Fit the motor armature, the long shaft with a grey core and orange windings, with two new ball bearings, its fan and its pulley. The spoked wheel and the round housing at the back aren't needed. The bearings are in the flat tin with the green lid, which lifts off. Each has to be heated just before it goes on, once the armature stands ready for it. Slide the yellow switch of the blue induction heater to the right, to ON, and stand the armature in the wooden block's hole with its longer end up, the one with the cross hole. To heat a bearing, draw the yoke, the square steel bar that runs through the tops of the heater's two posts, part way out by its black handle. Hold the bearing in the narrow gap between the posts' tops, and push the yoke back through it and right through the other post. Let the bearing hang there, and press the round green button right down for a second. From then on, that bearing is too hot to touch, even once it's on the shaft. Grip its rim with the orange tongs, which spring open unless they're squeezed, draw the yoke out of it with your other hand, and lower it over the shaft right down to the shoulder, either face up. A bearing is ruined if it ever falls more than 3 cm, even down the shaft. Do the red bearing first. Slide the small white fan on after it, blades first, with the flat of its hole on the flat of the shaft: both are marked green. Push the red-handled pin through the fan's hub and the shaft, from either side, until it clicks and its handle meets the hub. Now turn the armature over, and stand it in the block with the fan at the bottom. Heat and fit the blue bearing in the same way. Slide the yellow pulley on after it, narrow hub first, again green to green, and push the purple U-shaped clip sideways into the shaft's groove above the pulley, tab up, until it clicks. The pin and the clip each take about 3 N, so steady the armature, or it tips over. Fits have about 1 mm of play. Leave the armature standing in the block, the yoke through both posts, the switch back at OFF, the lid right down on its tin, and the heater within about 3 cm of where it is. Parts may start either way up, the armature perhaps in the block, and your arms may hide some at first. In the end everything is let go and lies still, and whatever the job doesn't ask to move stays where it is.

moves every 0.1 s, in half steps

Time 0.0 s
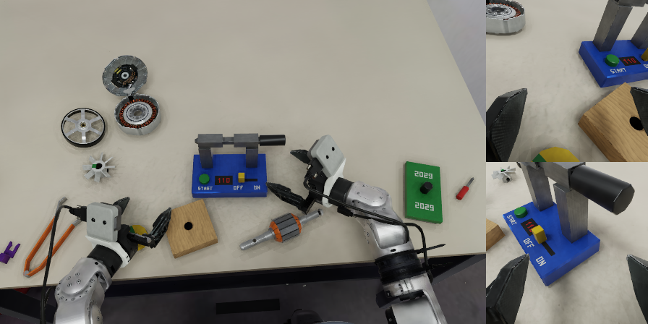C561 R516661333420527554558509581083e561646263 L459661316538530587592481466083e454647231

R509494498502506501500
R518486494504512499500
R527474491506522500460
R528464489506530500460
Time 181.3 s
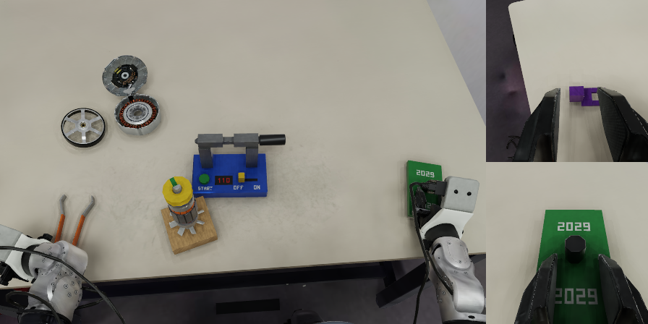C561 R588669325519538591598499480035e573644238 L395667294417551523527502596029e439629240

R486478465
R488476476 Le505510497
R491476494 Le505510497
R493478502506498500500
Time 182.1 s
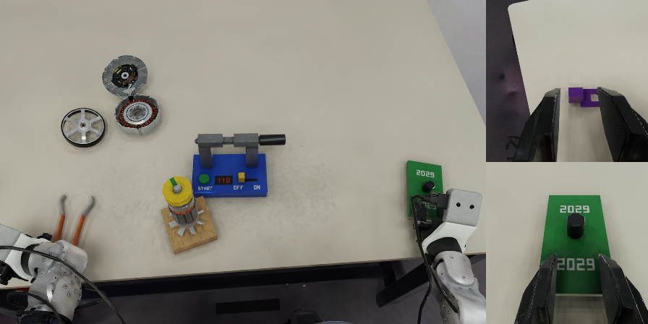C561 R586668319518540590598500481035e573644233 L395667294417551523527501596029e439630240

R498484508
R498490506
R499494504
hold
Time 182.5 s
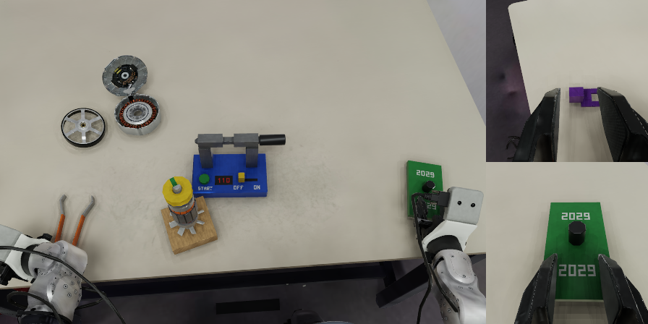C561 R586667320518538591598500480035e573644233 L395667294417551523527502596029e439630240

hold
hold
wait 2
R488498497500496500525 L498508499
R476494496500492500525 L494514500
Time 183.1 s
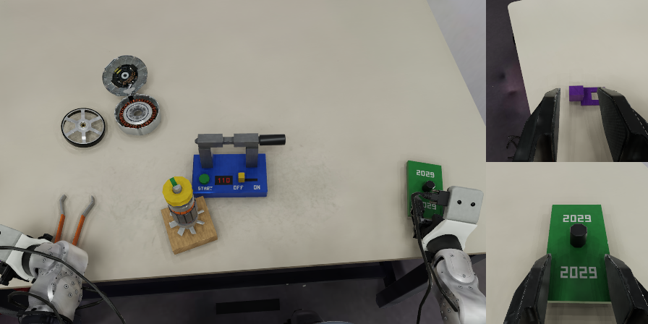C561 R585666320517537591598500481052e573643233 L395668294417551523527502596029e440630240

R446486492503482503514 L485526500500498500500
R420484490503474503500 L479532503
R382474484509462506500 L478530505
R356470481511454507500 L481522501
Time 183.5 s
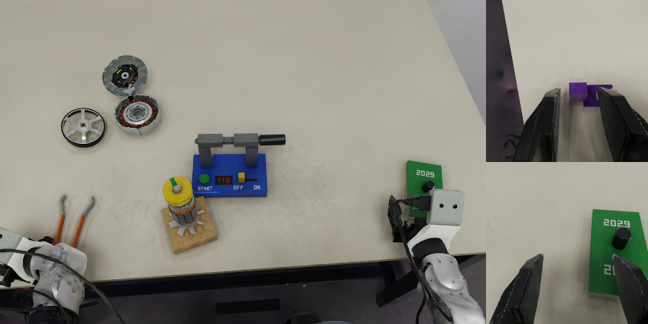C561 R571662319502534594600503497059e573643230 L393674295417552522527501596029e442632243

R338468479513448507500 L487510501
R336468480515446506500 L493502502
R332472477515446506500 L497498503499500502471
R333476475514446508500 L499498504500500500471
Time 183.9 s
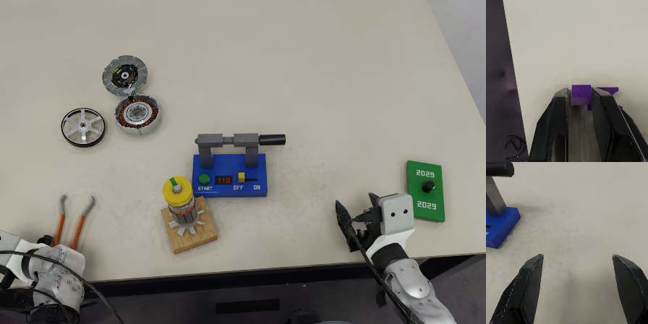C561 R544656316471525593596506528059e572644230 L392675294417552521526502597015e443632244

R329480474514446508500 L499496504500502500484
R329484472513446507500 L499498502500502500488
R328490470513444505500 L499498502500502500488
R330496468513444505500 L501500502500500500488
